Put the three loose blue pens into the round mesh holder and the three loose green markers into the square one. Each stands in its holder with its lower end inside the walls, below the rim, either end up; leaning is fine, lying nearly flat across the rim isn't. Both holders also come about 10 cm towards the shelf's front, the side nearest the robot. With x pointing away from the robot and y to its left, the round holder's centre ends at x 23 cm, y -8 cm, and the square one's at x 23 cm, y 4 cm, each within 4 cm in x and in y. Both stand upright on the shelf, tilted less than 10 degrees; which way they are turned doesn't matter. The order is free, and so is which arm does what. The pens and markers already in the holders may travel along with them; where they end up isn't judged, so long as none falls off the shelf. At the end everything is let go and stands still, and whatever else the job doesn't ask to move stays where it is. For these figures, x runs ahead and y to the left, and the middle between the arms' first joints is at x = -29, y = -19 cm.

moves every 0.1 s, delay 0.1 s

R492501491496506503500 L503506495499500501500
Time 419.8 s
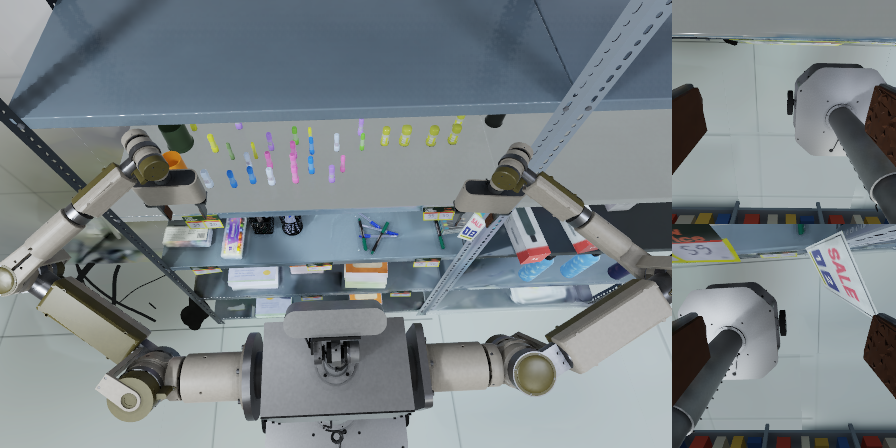C562 R598747381495600498600505497084 L404730380499600502600501505084

R484501482492513506500 L508512490498500502500
R476502474487520508500 L511519485497500503500
R468502467483525510500 L514525480496499504500
R466502468482525511500 L515527479495500505500
R466502471482525511500 L514527480495500505500
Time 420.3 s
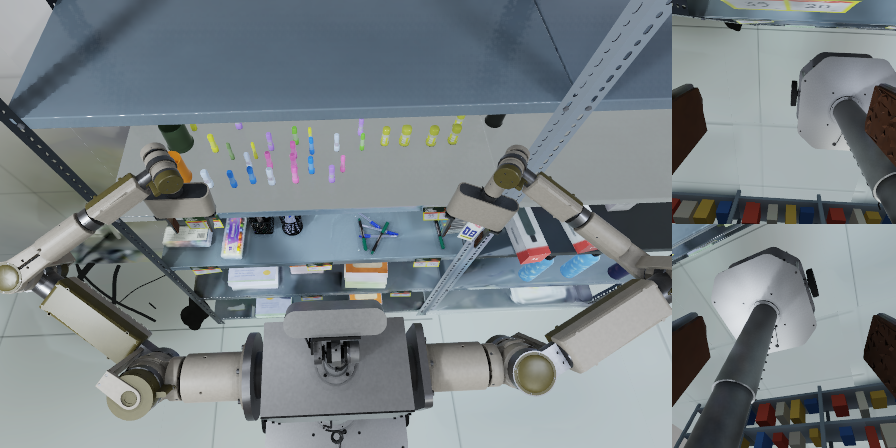C562 R585748366477595478590511457084 L409741372494600494600507507084

R466501474481525510500 L514528481496500504495
R466501475480525510496 L514529481496500504495
R466501479480525509495 L513529483496500504492
R466501482479525509492 L513530485496500504493
R465503486478524509492 L512532487496499503492
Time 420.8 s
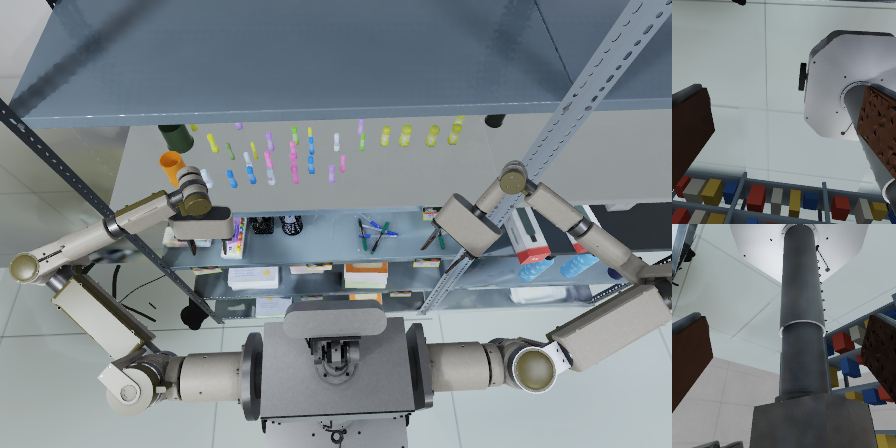C562 R569750353451579463561501421079 L415755363488598486599513507075

R465504490478523509492 L512533490496499503493
R464505496477522508492 L511534494497500503492
R463507501475522508492 L511535496498500503493
R461509506475521507492 L509535498499499502492
R460511509474521507492 L507535500500499501493
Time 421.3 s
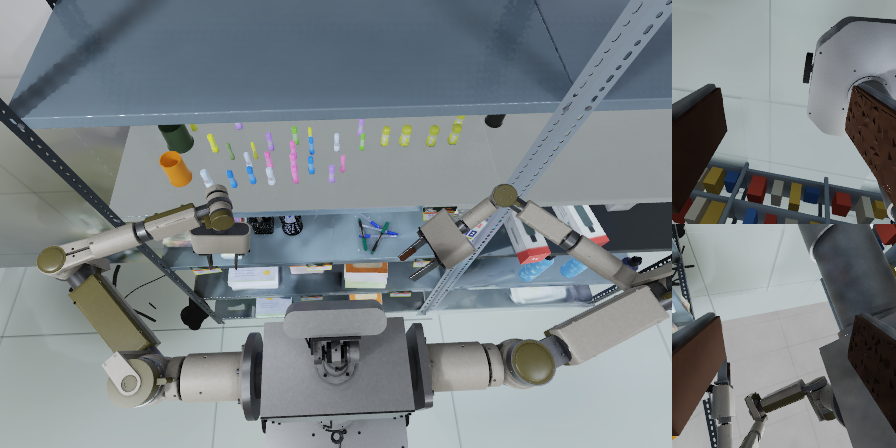C562 R549753349425553461524467409065 L421774360483597480598519508061

R458512515475521506492 L504535503502499501492
R457514518474521505492 L504536506503500501492
R458514521474520505492 L503534510504500500492
R459514522474521505492 L502533512506499500493
R461515525475521504492 L501531515507499500492
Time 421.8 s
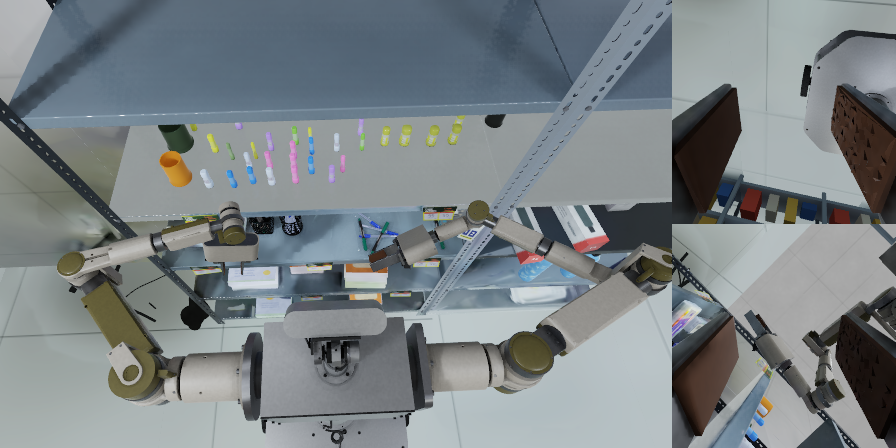C562 R525760357408530476495427432051 L422793364482597485597520511046

R463516528475521504492 L501530519508500500492
R464517528474521505492 L501528522510500500492
R466517528474521505492 L502527523511500500492
R469517528475521505492 L502524526512501500492
R471517528475521505492 L502521528513502500493
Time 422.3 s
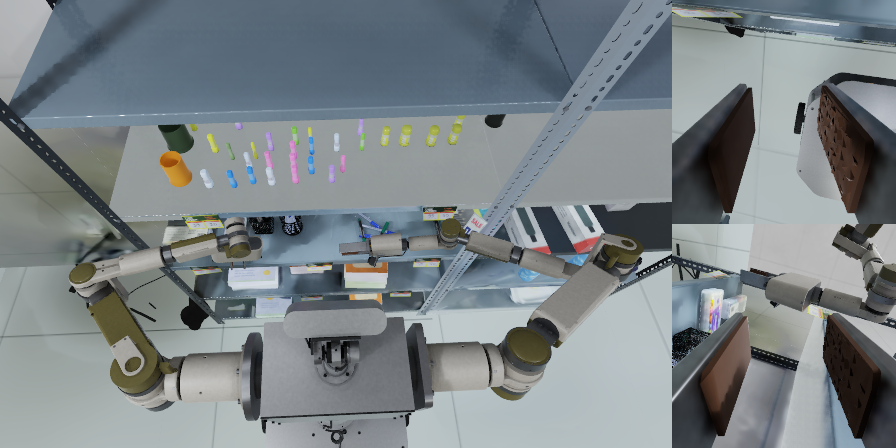C562 R505768371402518504482404480037 L421808376481598503597518515031

R474517527475522506492 L503518529515502500494
R476517526476522507492 L504516529516502500500
R479517527476521508494 L504512527515502499500
R479516526476521508500 L504509526515502499500
R480516525477522509500 L503507525515502499500
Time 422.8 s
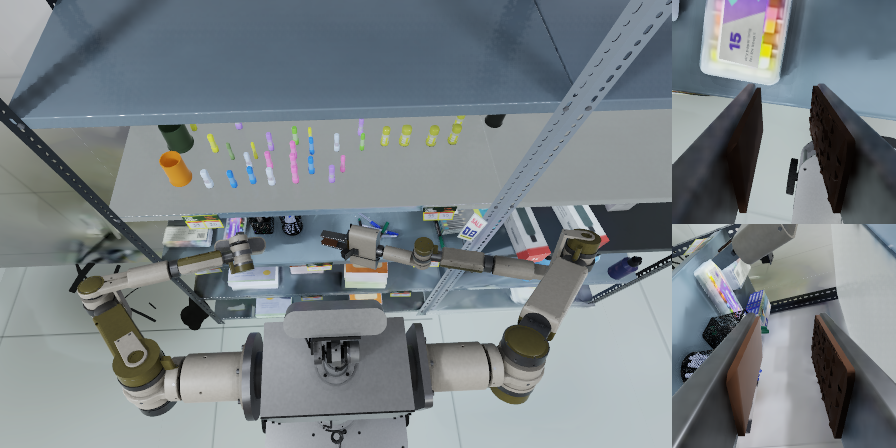C562 R490777387410517539499407538026 L421817394481592534598514516024

R483516525477522510500 L504504523515503499500
R484515523478521511500 L505502519515503499500
R484516524478522511500 L506501517515503499500
R485517523478522511500 L506499515515503499500
R485516521479522512500 L505496514515503499500
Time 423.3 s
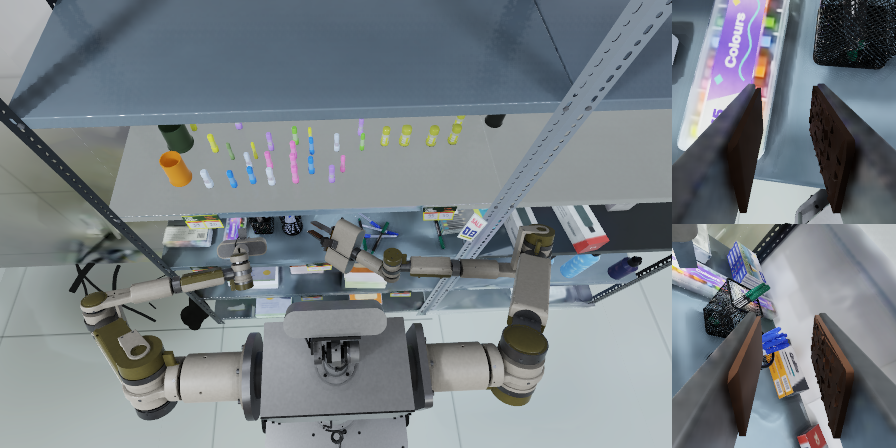C562 R482784399426523563534431564026 L422819404483580558598510515024

R487518521480522513500 L506495511514504498500
R488518519480522513500 L506493509514504498500
R490520518481523513500 L504489507515504498500
R490522515482523514500 L504488504514504498500
R493528513483524515500 L503485502514505497500
